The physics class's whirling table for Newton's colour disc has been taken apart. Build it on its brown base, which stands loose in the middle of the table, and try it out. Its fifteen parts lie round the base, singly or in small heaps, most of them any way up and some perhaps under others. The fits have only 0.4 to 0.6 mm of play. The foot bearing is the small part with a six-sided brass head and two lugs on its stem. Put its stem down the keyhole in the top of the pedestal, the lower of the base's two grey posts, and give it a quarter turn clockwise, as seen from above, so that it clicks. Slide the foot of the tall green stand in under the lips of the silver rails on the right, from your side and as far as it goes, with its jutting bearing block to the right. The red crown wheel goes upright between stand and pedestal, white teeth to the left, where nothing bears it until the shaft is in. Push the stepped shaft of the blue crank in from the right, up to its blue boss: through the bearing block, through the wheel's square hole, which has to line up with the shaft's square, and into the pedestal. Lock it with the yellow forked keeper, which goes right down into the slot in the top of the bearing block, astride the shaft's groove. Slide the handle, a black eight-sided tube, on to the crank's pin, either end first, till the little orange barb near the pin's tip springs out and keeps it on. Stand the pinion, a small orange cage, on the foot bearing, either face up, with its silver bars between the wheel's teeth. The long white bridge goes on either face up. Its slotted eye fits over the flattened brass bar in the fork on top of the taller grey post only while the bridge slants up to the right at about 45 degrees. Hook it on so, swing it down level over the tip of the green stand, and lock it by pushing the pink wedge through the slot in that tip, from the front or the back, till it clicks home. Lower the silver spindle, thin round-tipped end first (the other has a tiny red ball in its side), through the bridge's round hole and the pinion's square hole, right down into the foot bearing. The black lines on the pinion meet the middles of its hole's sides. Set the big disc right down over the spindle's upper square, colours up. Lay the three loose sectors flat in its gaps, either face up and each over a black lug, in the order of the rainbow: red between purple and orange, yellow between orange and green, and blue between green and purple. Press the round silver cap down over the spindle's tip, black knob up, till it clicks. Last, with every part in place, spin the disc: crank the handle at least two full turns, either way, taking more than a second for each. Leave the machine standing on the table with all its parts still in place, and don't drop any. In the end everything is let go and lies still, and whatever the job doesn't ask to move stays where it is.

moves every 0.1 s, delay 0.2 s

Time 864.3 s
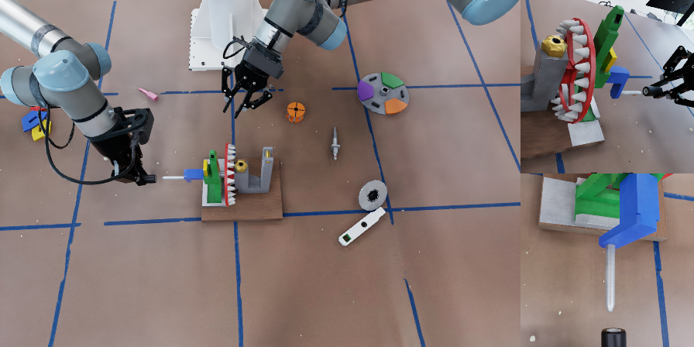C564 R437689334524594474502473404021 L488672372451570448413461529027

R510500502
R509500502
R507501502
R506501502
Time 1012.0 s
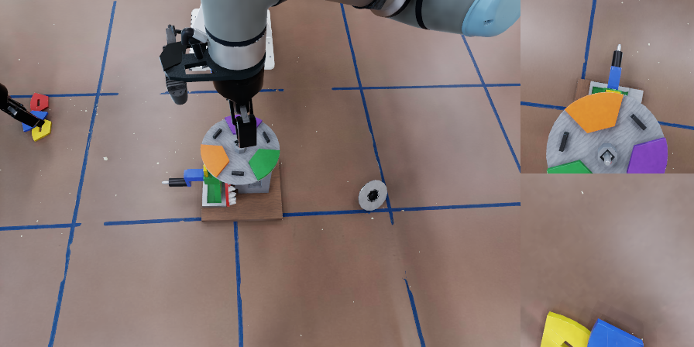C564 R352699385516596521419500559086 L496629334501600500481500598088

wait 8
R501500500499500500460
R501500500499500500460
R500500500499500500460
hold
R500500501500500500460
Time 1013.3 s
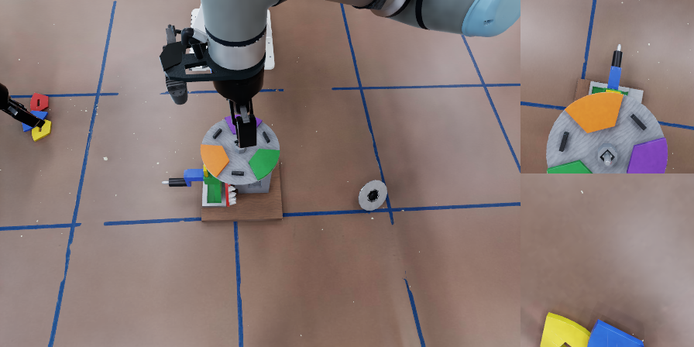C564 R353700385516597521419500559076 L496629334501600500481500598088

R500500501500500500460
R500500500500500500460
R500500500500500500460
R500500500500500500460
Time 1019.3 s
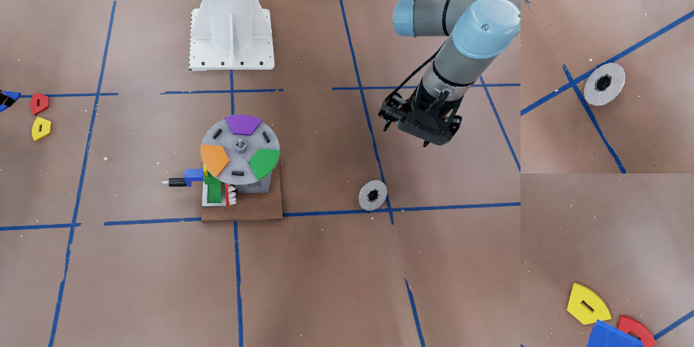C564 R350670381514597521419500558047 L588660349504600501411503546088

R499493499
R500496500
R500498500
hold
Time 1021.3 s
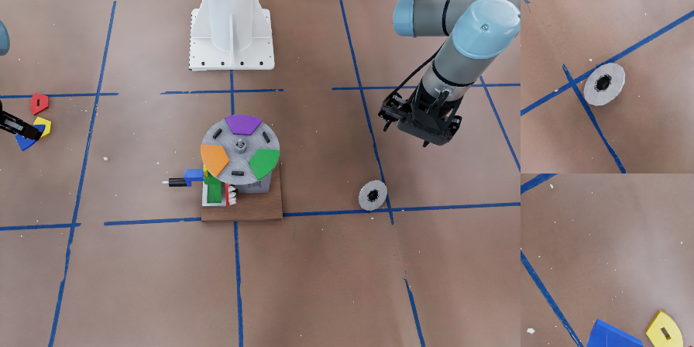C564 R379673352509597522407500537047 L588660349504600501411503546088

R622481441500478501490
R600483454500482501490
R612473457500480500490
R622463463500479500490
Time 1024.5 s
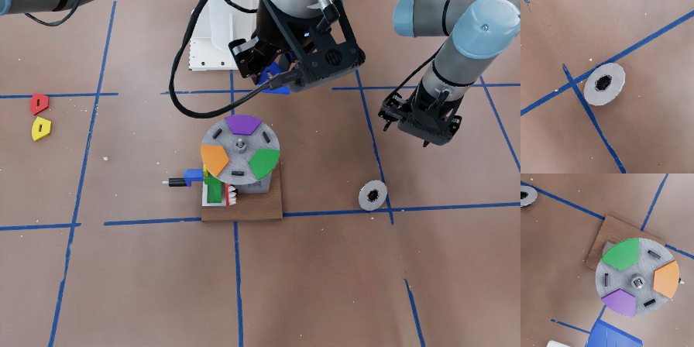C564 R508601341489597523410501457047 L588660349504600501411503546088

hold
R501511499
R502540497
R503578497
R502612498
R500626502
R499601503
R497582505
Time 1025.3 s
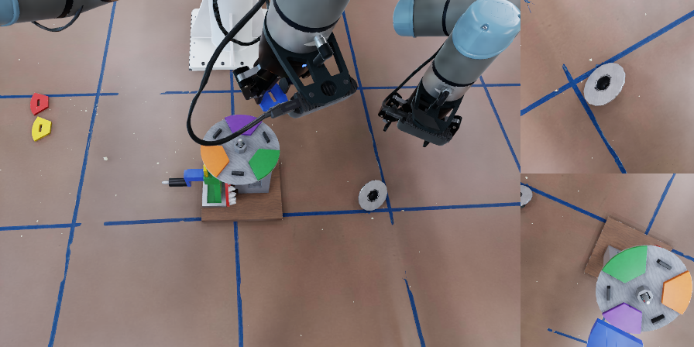C564 R509620340490597523410501456047 L588660349504600501411503546088

R497552504
R497532502
R498518501
R498510500
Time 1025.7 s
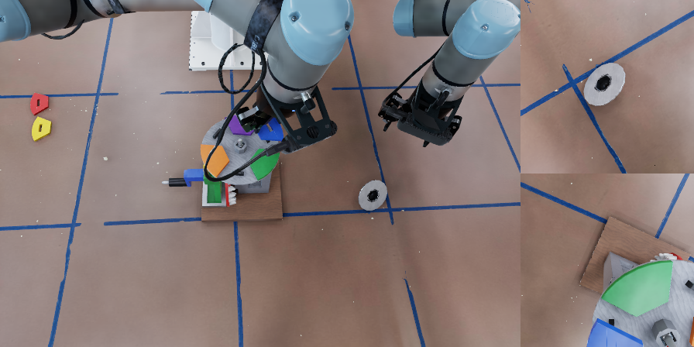C564 R509638342490597523410501456047 L588660349504600501411503546088

R498505500
R498503500
R498502500
hold
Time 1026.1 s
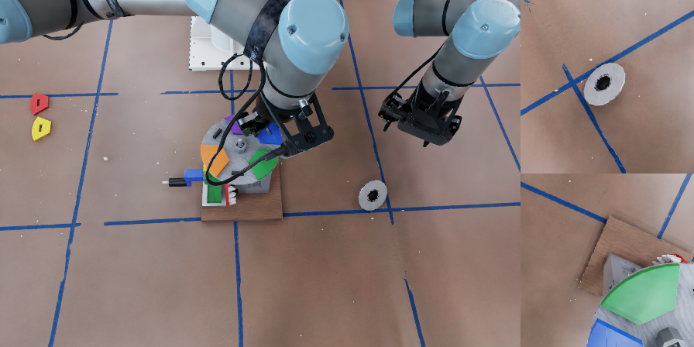C564 R509640342489597523410501457047 L588660349504600501411503546088

hold
hold
hold
hold
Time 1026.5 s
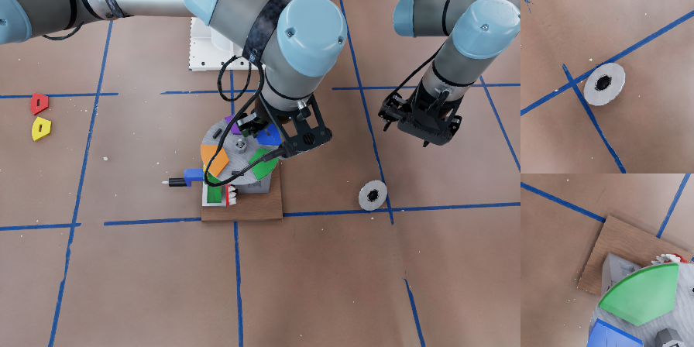C564 R508640342489597523410500457047 L588660349504600501411503546088

R501499500498500499490
R501499500496501498490
R501500500496500498490
R501501501497500499490
R500502500
R500503500
R500504500
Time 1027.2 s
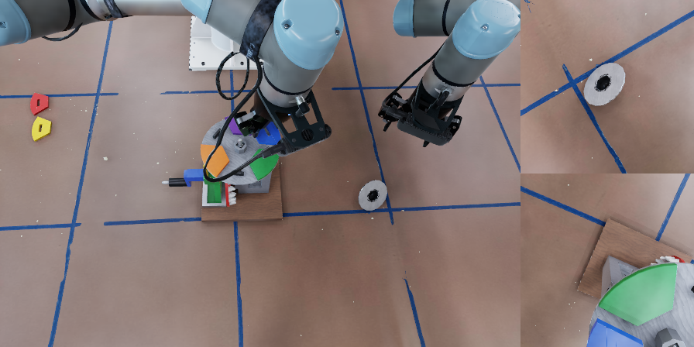C564 R509640342491597520410500457047 L588660349504600501411503546088

R500504500
R500504500
R500505500
R500505500
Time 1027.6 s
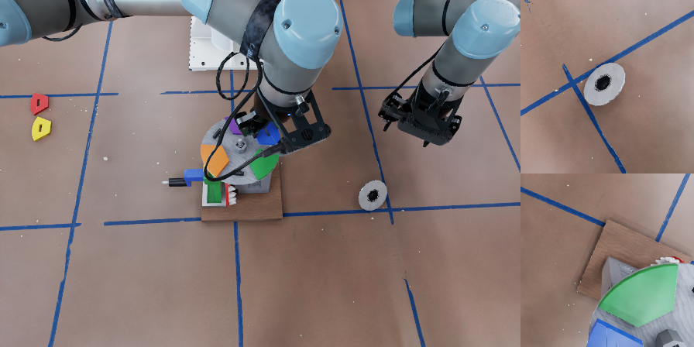C564 R509641342491598520410500457047 L588660349504600501411503546088

R500505500
R500505500
R500505500
R500505500
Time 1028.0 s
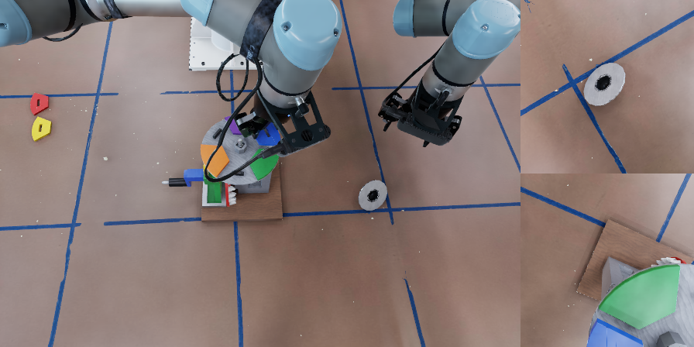C564 R509642342491598520410500457047 L588660349504600501411503546088

R500505500
R500505500
R500505500
R500506500
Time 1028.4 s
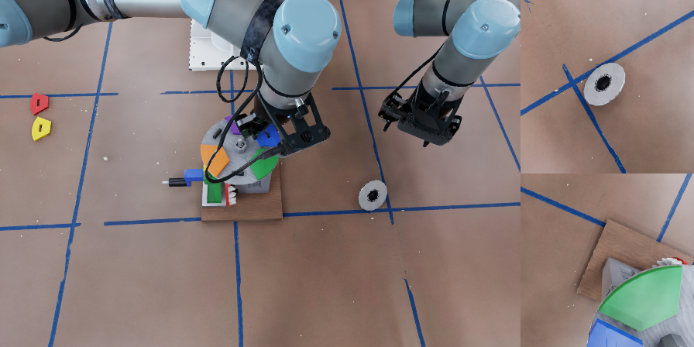C564 R509643342491598520410500457047 L588660349504600501411503546088

R500506500
R500506500
R499505500
R499505500
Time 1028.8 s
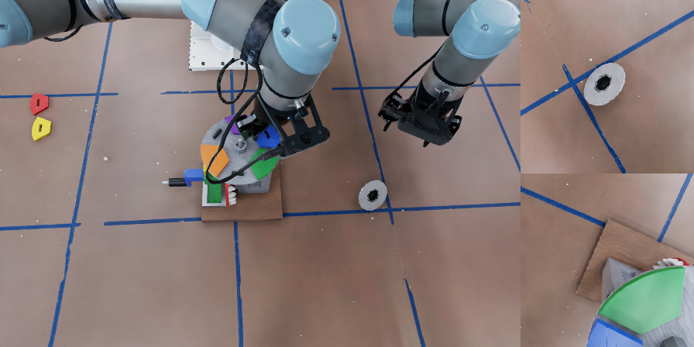C564 R509644342491598520410500457047 L588660349504600501411503546088

R499505499
R500505499
R500505499
R500505500
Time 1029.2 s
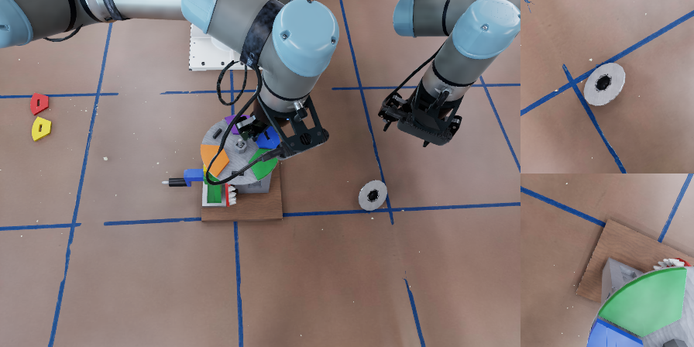C564 R509645342491598520410500457047 L588660349504600501411503546088

R500505500
R499504500
R499503500
R499503500
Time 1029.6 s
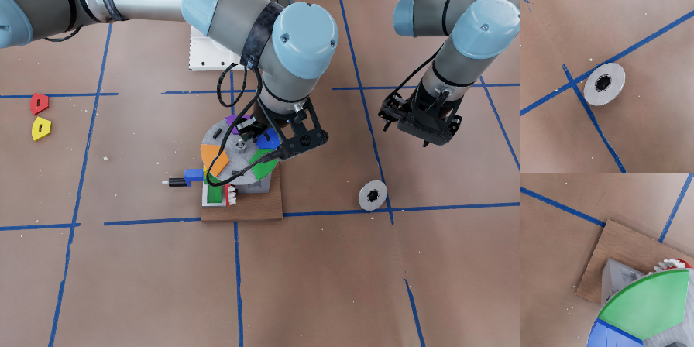C564 R509646342491598520410500457047 L588660349504600501411503546088

R500502500
hold
hold
hold
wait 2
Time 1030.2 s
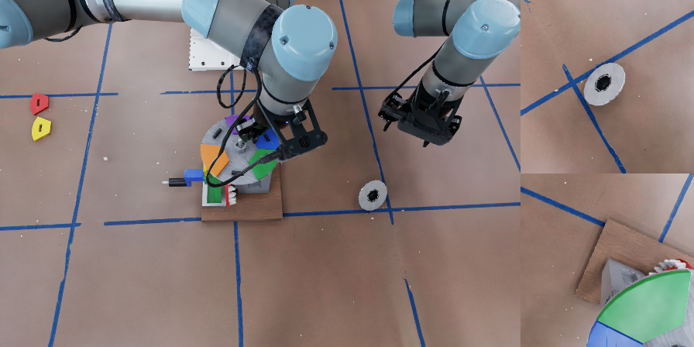C564 R508646342490597520410500457047 L588660349504600501411503546088

hold
hold
R500499500500500499514
R500499500500500499510
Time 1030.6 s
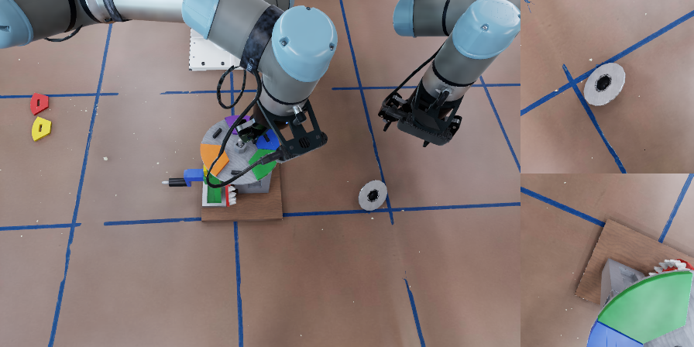C564 R508646342490597520410500457047 L588660349504600501411503546088

R500499500500500499510
R500499500500500500510
R500499500500500500510
hold
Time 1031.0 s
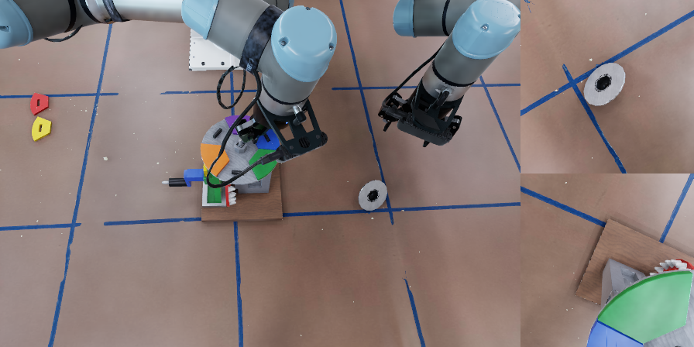C564 R509647342491597520410500457059 L588660349504600501411503546088

hold
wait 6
R500485498
R501470497
R500452497500500500530
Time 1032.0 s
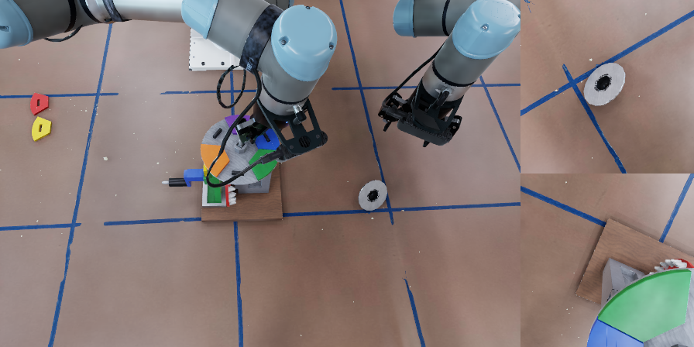C564 R509646342491597520410500457057 L588660349504600501411503546088

R501437498500500500530
R500448499500500500530
R500462500500500500530
R500478501500500500520
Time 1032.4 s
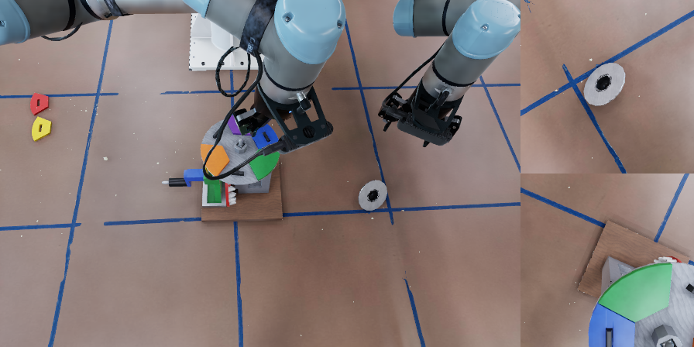C564 R509633341491598520410500457074 L588660349504600501411503546088

R500489501500500500505
R500495501
hold
hold
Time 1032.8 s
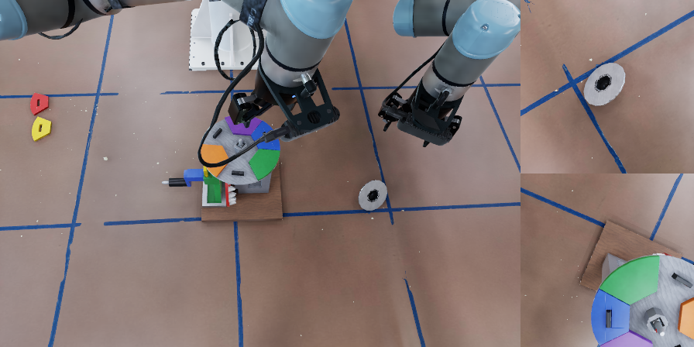C564 R509629341490598520410500457087 L588660349504600501411503546088

hold
R500502500
R500502500
R500502499
R500502500
R500502500
R499502500
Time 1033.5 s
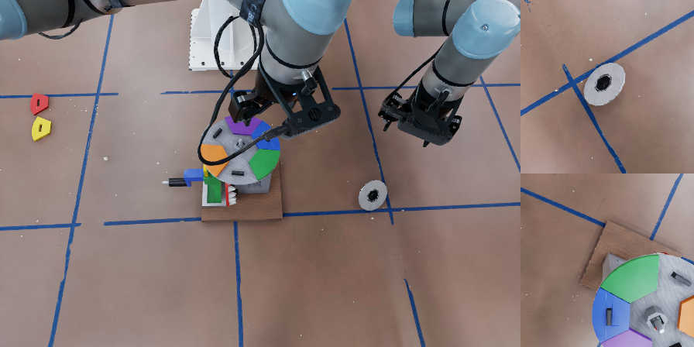C564 R509628341491598520410500457087 L588660349504600501411503546088

R499502500
hold
hold
hold
hold
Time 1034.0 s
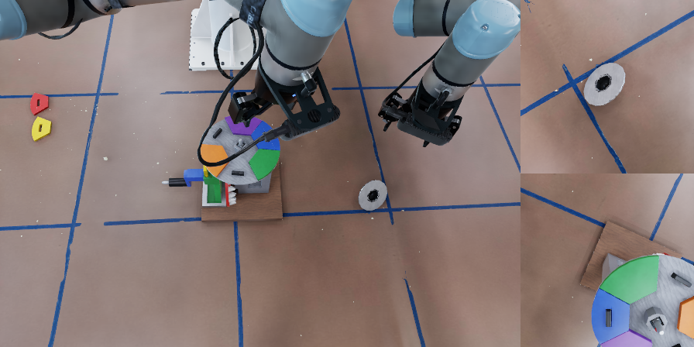C564 R509629341491598520410500457087 L588660349504600501411503546088

hold
R493504498
R473513492499501500500
R444526485498502500500
R412536479497503499500
R383541477496504499500
R402533483497503499500
R392530487496504499500
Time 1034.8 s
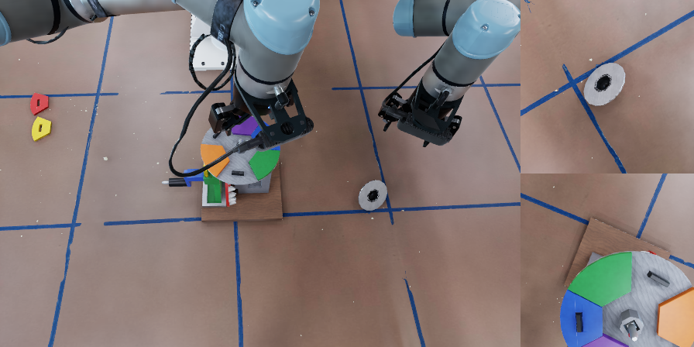C564 R490638337491598519409499459087 L588660349504600501411503546088

R391525492496504499500
R392521496496504499500
R409515499497503499500
R437508501
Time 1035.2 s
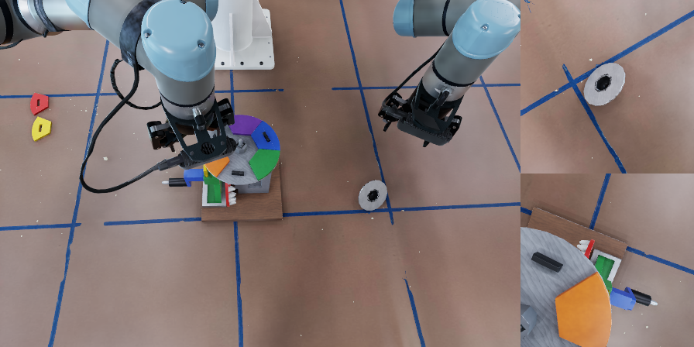C564 R468644334492598516408499462087 L588660349504600501411503546088

R462503501
R480500500
R491499499
R496498499
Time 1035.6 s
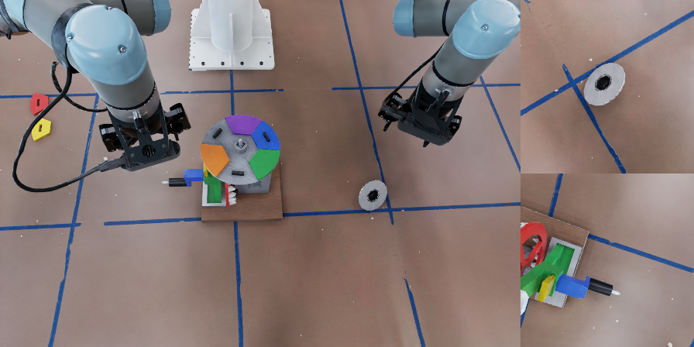C564 R452647335492599515407499463087 L588660349504600501411503546088

R499498499
hold
hold
hold
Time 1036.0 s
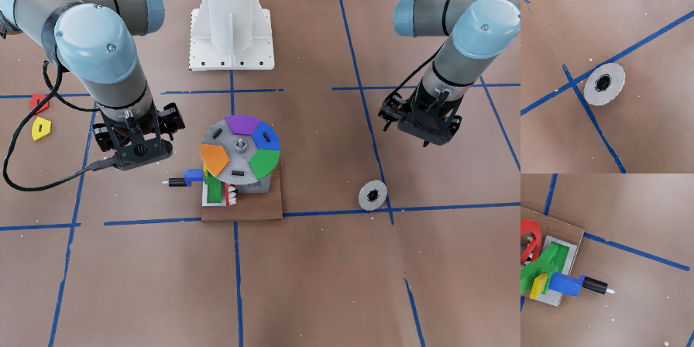C564 R451646334493599515407499463087 L588660349504600501411503546088

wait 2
R498504500
R488514501499501500500
R473529503
R453546507498503500500
R434561514497504500500
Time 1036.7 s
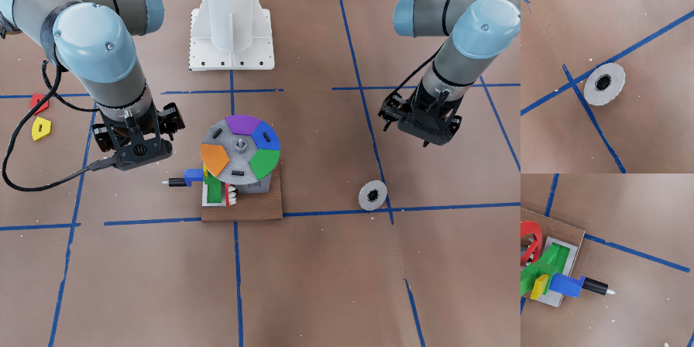C564 R450648334493599514407499464087 L588660349504600501411503546088

R416571521496506500500
R399577530495507500500
R418560526496505500500
R409558534496506499500
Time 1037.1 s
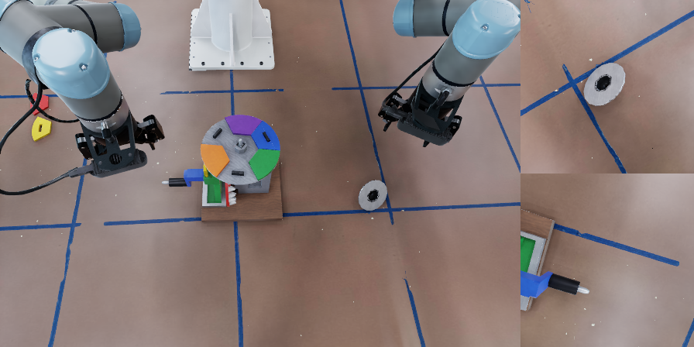C564 R434663337494599512406498467087 L588660349504600501411503546088

R401553542496506499500
R387550553495507498500
R409537544496506499500
R405530551496506498500
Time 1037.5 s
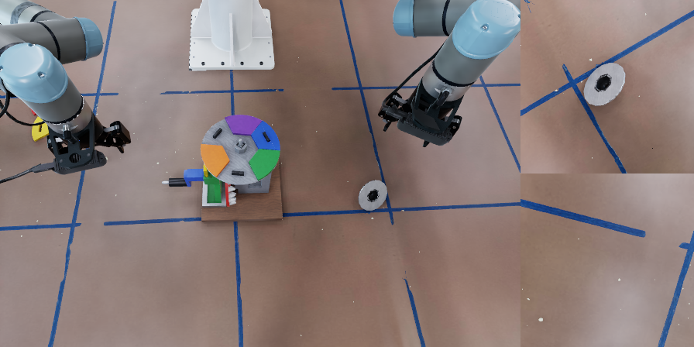C564 R411677345495600508404498472087 L588660349504600501411503546088

R404521556496507498500
R400514562495507498500
R400505566495508497500
R408497564496507497500
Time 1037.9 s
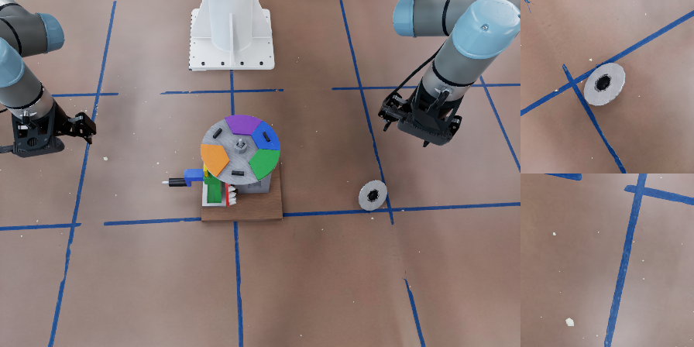C564 R384685359497600504402498478087 L588660349504600501411503546088

R421491559496506498500
R436488549497505498500
R454489537498504499500
R471491524499503499500
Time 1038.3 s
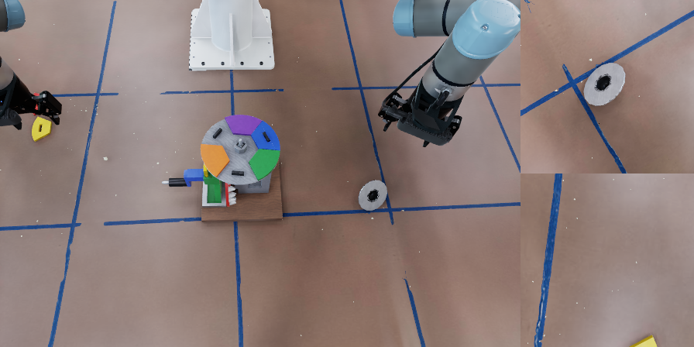C564 R366684372500600501401500483087 L588660349504600501411503546088

R483494515
R491497508
R496498505
R498499503
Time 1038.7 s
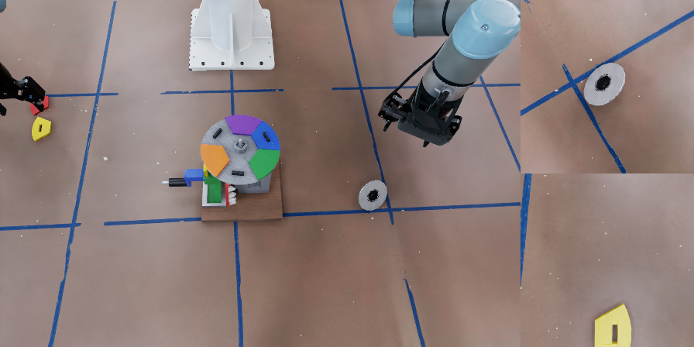C564 R359682377500600500401500485087 L588660349504600501411503546088

R499500502
hold
hold
hold
